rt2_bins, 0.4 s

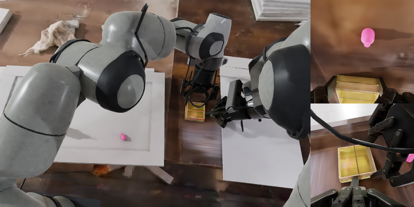R 432 -190 16, 13 66 -74, 98 -19 0, 0. L 473 -138 8, -47 4 -88, 2 -100 -6, 75. Camera 2 11 865, 47 1 -88, 11 -99 4

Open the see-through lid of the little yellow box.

0 130 133 136 128 128 128 254 128 128 127 128 128 129 70
